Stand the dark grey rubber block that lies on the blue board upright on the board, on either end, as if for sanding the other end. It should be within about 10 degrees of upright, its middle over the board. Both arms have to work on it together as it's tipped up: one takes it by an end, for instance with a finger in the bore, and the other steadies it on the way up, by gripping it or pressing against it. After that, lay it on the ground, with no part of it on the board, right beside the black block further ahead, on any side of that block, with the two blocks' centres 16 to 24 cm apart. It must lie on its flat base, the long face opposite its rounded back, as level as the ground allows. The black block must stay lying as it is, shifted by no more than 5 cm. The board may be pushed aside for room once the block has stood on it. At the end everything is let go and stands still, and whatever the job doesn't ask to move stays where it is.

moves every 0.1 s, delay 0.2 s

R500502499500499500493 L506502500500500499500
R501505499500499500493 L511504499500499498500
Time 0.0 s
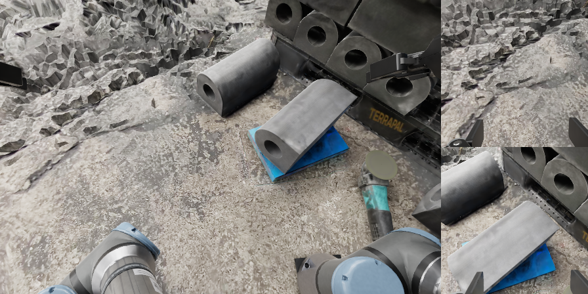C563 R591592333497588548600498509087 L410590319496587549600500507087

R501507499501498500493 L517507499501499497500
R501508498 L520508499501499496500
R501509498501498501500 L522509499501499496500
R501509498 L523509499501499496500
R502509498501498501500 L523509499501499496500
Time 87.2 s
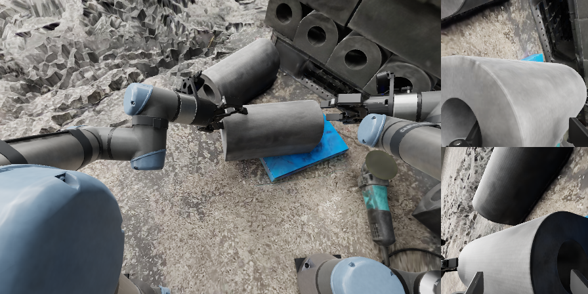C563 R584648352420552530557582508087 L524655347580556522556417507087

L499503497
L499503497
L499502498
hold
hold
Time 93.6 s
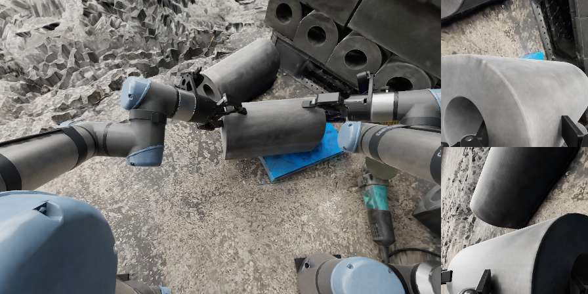C563 R574652356421553530557582506075 L523652347579558520557419508075

R479497502 L479497502
R478497502 L478497502
R477497502 L477497502
R476497502 L476497502
R476497501 L476497502501501499490
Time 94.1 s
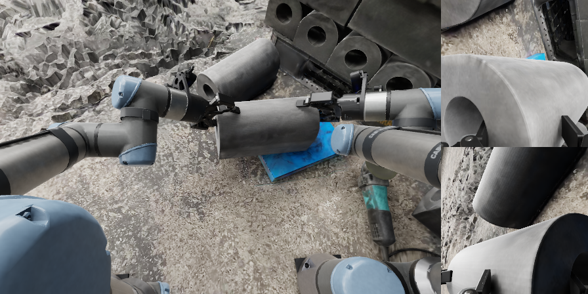C563 R568652356421553531557582506075 L518652347579558520557418508075

R476497499501501500490 L475497502501502499490
R476497498501502500490 L475497503501503499490
R477497496501504500490 L475497503501504499490
R477497494501505500490 L476497504501505500490
R477497493501506500490 L476496505501506500490
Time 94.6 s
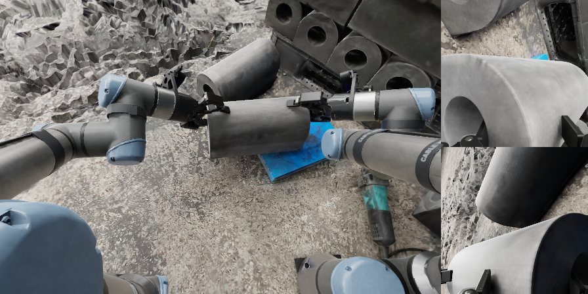C563 R561652356421553531557582505074 L511652347580557519557418507075

R478496492502507500490 L477496505501507500490
R478496492502508500490 L477495506501508500490
R500500500500500500490 L500500500500500500490
R500500500500500500490 L500500500
R509499502 L499499499
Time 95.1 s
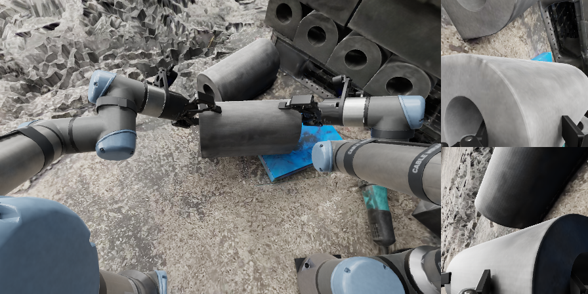C563 R556652354424554537558581501075 L505653348580558516558419506075

R510499502 L498499500
R512499504 L501499499
R510498505 L502499500
R506498504 L503498501501499501460
R502498503 L504497501501499501460
